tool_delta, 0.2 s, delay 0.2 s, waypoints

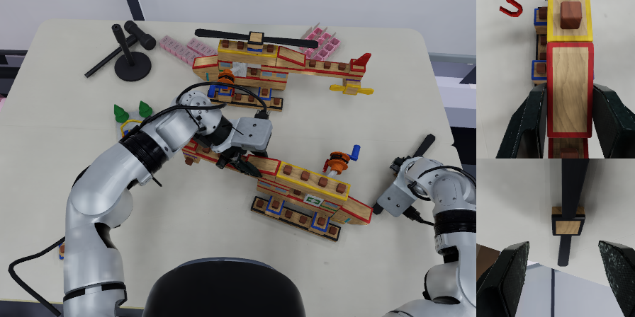R 367 647 260, 34 87 35, -74 2 68, 55. L 42 556 240, 66 70 -26, -36 0 -93, 31. Camera 700, 0 91 42, 100 0 0

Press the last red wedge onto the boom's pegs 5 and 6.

R500500500500500500499 L503500499499500501518
